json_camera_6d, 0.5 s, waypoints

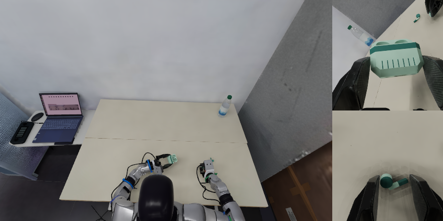R 237 366 988, -15 -11 98, 98 -12 14, 31. L 23 305 954, 94 -24 24, 20 96 18, 54. Camera 1008, 2 -65 -76
{"right": {"position": [0.237, 0.366, 0.988], "rotation": [-0.105, -0.986, -0.130, 0.983, -0.123, 0.138], "gripper": 0.031}, "left": {"position": [0.023, 0.305, 0.954], "rotation": [0.275, 0.122, -0.954, 0.201, 0.963, 0.181], "gripper": 0.054}}

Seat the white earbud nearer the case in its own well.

{"right": {"position": [0.241, 0.365, 0.995], "rotation": [-0.349, -0.916, -0.198, 0.843, -0.399, 0.360], "gripper": 0.024}, "left": {"position": [0.022, 0.305, 0.953], "rotation": [0.273, 0.122, -0.954, 0.207, 0.961, 0.183], "gripper": 0.013}}
